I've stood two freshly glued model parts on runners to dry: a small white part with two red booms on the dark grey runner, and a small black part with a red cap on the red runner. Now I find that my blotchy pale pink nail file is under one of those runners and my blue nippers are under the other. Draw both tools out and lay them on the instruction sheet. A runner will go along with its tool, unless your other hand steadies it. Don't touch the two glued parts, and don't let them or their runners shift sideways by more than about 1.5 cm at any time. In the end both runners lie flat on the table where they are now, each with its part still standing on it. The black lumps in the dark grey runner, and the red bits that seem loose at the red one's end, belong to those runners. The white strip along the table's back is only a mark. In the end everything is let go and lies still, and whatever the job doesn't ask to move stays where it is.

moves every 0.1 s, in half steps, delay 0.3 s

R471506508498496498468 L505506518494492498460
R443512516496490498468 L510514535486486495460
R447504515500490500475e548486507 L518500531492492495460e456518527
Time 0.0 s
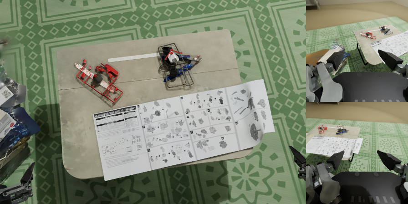C571 R589707300469559574593503536092e589670157 L429706287517557580598497482093e435651138

R451504515500492498491e558482508 L516500533494492496460e448514533
R437516512494488496500 L516516535486488495470
R423512519496486498500 L519512545486486495482
R453502515500492500500 L516502529492494497493e407474548
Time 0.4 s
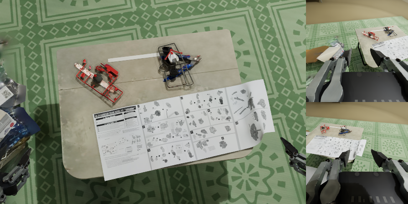C571 R582709303467560573592502540061e593670159 L430708292511563577599493491048e429656144

R451504513498492500500e540502525 L516506525490494497500e418482555
R441512516496490498500e552508539 L512514533486486495500
R423510519498486498500 L517512543486486495500
R451506513498492498500 L510508527492492497500e442494566
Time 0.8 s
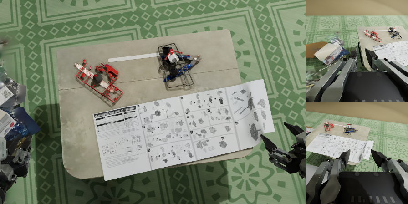C571 R571711306464563569589502546061e601672164 L432710298507569572599489501025e413657155

R451510507496490498500e610462565 L510508529492492497500e451500569
R439516510496488496500e616462594 L512518535484486495500
R427516515496484496500 L515514547486486495500
R455510507498488498500 L508506531494492498500e465498570
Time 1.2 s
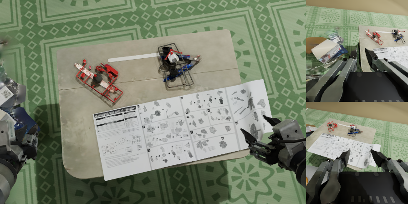C571 R560713310460564565586502551061e616670174 L435713305503575566598487511024e401659170

R457510509498492498500 L508508529492492495500e461486574
R441516514496490498500e553488614 L508516535484488497500
R429514519496486496500e551488638 L511514547484484495500
R461510512498492496500 L510508531492490495500e486502567
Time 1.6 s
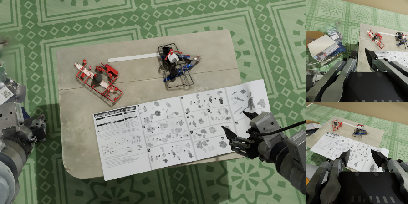C571 R549715312457566561582501557061e633665192 L437715311500580560596484521024e395664187

R457510511498492496500 L508508529492490497500e482490567
R441516514496490496500e509502605 L508514535486486497500
R430514522498486496500 L515514547486484493500
R461510514498492498500 L506510528492490495500e496496558
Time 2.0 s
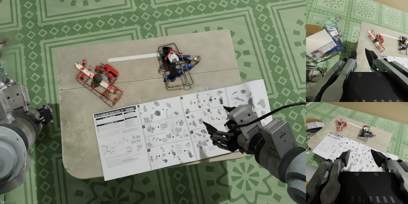C571 R538717315454568557579501562061e640664212 L439718318497586552593484532024e394668203

R459510511498492498500e495496572 L506510528490490497500e490484561
R441514514496490498500e488494597 L506514534484486497500
R434514522498488496500 L513516547484484493500
R459508515500492496500 L504512528492490497500e501488552
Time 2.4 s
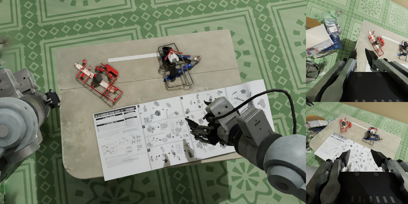C571 R527719318452570552575501567061e640665230 L441720325495590544590484542024e396671218

R457510511498492498500e482494567 L504512528492488497500e490470555
R443514516496490498500e470490586 L506514534486484497500
R430514524496488496500 L511516545484484495500
R459508515498494498500 L502510528490490497500e488456555
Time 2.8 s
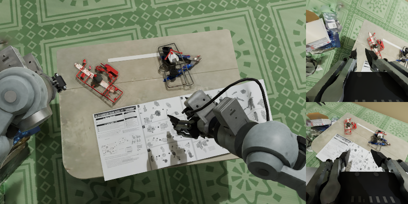C571 R516721321450572548570501571061e636666247 L443723331495593535585486551024e398671231

R459510515500494498500 L500512528490488497500e497464552
R445516516496490496500e459490572 L504516534486486497500
R429514519496488496500e448484587 L509518543484484495500
R461506519500494498500 L502512526490488497500e503464548
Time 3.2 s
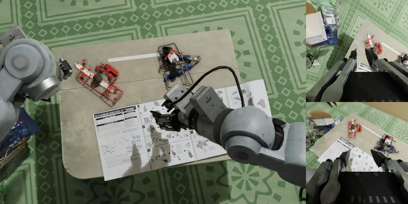C571 R506723324448574543566502575061e630665261 L445725338495596526579488560024e398665245

R461514514500494498500 L498516526490488499500e507468545
R447526515498492498500e453494551 L502522530486484497500
R437524516496492498500e446488561 L506526534484484495500
R465516514498496496500 L501518522490488497500
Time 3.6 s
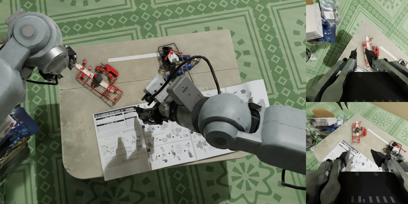C571 R495725328447575539561502579061e622663273 L447728344496598517573491568024e401660256

R473518510 L497514518492490497500e508472533
R474524506e474486530 L503514516492492497500e508468535
R474524506e476476535 L497512520492492499500
R481518509 L501514514494492498500
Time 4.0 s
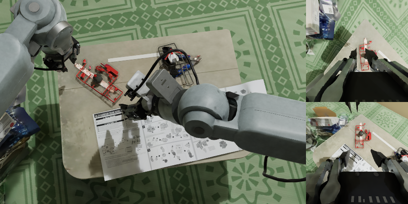C571 R486729330447577536558502581061e614662282 L449732349498600509566495575024e406658264

R486516507 L499510512496494500500
R486512503e484478523 L501506510496496500500e507482518
R488510503e486468529 L503504508496496498500e505478518
R492508505 L497504508
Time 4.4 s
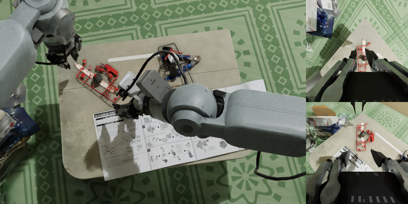C571 R481733332447577535558502582061e609660287 L449735353499600504562498578024e408655269

R492510503 L500506506498496500500
R490510501e487476521 L504506506496496500500
R490508501e486470525 L502504506
R498504504 L500502504
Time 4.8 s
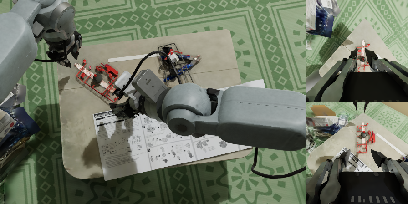C571 R479735333447577536558502582061e606657290 L450736354500600502560499580024e410653272

hold
hold
hold
hold
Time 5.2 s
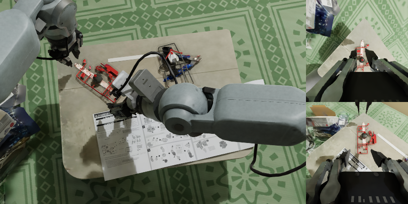C571 R477736333447577536558502582061e604654293 L450737355500600500559500581024e412653274

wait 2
R500514504 L498514506
R503526510 L493528512
R503534510 L491536509
R504534506e489494509 L492536505
R500528504e489490511 L494532504
R502518504 L496522502
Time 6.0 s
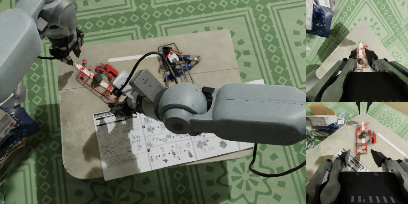C571 R478738335447577536558502581061e603654294 L450739357500600500559500580024e413653274

R500514504 L496518498
R498512500 L498516498
R498514498 L498516498
R498514496e493494508 L498516500
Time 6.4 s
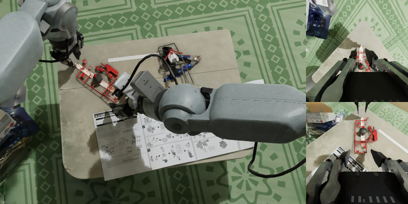C571 R478743336447577536558502581061e602653295 L449744358500600500559500581024e415655275

R498514498e491492507 L500516500
R498512500 L500516498
R498508500 L498512498
R498506498 L498508498
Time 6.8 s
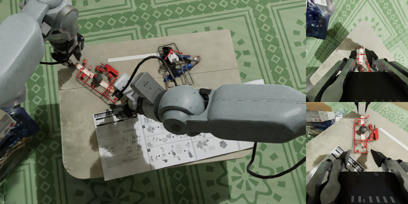C571 R478746336447577536558502581061e601653295 L449747358500600500559500581024e415655275

R498504498 L498504498
R498502496 L500504498
R500502496 L500504498
R500502496
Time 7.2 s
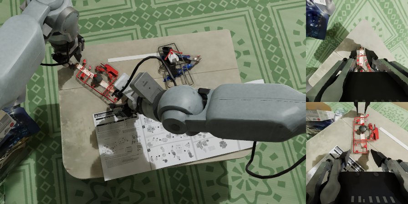C571 R477747336447577536558502581061e600653296 L449748358500600500559500581024e416656275

R500502496
R500502496
R500502496
hold
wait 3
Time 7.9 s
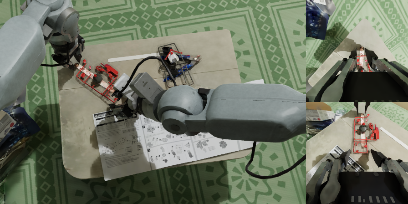C571 R477747336447577536558502581061e600653296 L449749358500600500559500581024e416656275

hold
L502502502
L502504504
L502506502
L500508500
L500508498
L500506498
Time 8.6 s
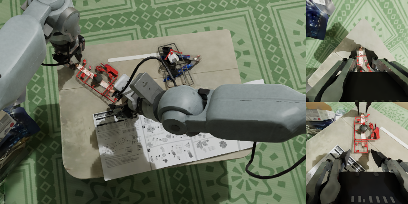C571 R477747336447577536558502582061e600653296 L449749358500600500559500581024e416656275

L500506498
L500508498
L500508498
L498506496
L498506496
L500508496
L500508496
L498506496
L498506496
L500508496
L500508496
R500500500500500500463 L498506496498500500476
R500500500500500500463 L500506498498500500476
R500500500500500500473 L500504498500500500484
R500500500500500500487 L500502498500500500491
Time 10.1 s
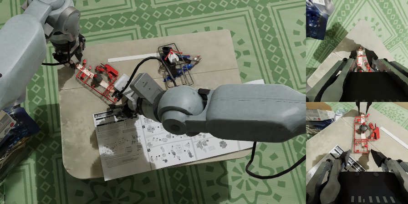C571 R477747336447577536558502582056e600653296 L449749359500600500559500581020e417656276

R500500500500500500487 L500502498500500500491
R500500500500500500487 L498502498498500500491
L498502498
L498502498
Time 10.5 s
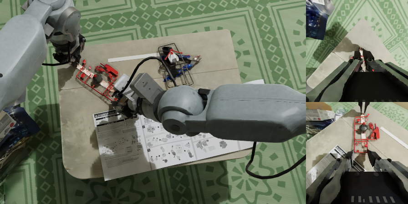C571 R477747336447577536558502582038e600653296 L449749359500600500559500581010e417656276

L498502498
L498502498
L498502498
L498502498
L498502498
L498502498
L498502498
L494500502502500502491
L490496505
L475496514
L460494525
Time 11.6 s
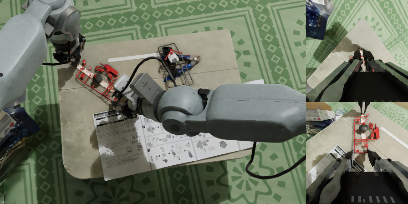C571 R477747336447577536558502582038e600653296 L449749359500600500559500581010e417656276

L446494537502498504491
L439494544
L435494546
Re497488508 L431494546
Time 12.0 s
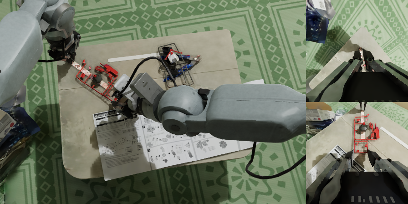C571 R477747336447577536558502582038e600653296 L444749362499600501560500580010e418655277

Re495488508 L450494531
L450494531
R496498500 L443496540502500502491
R494498500 L450494531
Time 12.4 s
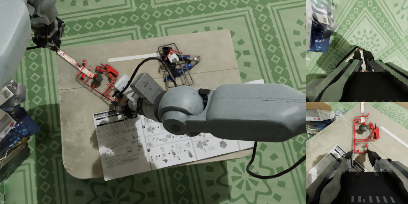C571 R478747336447577536558502581038e600652296 L434749370498600501560500580010e423652282

R496498502 L462482498500496504491
L475470478
L498462464
R500500502 L517466457
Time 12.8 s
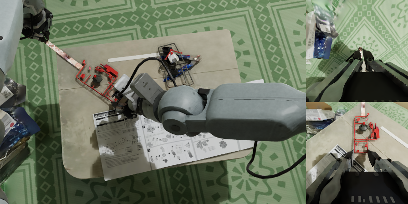C571 R477747336447577535558502582038e599652297 L425748376497600502560500580009e427649286

L524472464
L522478471
L518482475
L513486479
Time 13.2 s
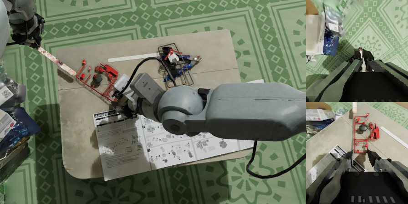C571 R477747336447577535558502582038e599652297 L423742368495600502559501581009e415649279

L511488483500500498491
L507490486
L503492488
L505492490
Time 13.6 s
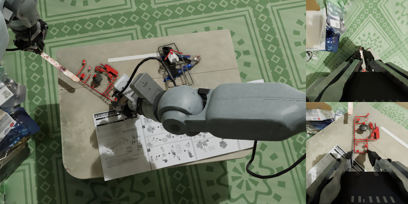C571 R477747336447577535558502582038e599652297 L426740363496600502559501581009e410650274

L505492490
L505492490
L505492490
Re498492506 L502494494
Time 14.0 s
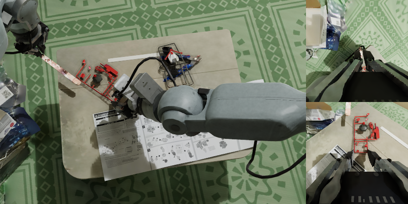C571 R477747336447577536558502582038e599652297 L427739360496600502559500581009e408650272

Re498492506 L500496498
hold
L498496500
hold
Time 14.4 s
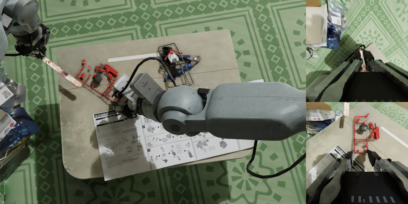C571 R477747336447577536558502582038e599651297 L428738359496600502559500580009e407650271

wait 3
R500502498500500500515
R500502498500500500515
R500500498500500500512
hold
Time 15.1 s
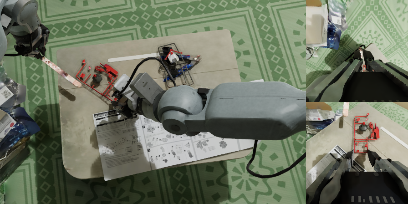C571 R477747336447577536558502582039e599651297 L428738359497600502559500581009e406650271

hold
hold
hold
L511500483
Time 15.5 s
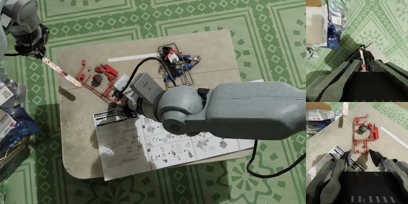C571 R477747336447577536558502581051e599650297 L428738359497600502559500581009e406650270

L524500464
R508476497 L538504446
R515450491498498496500 L544504439
R510456499 L531502460
R516450505502494500500 L530502464
R540450499500490496500 L531502454
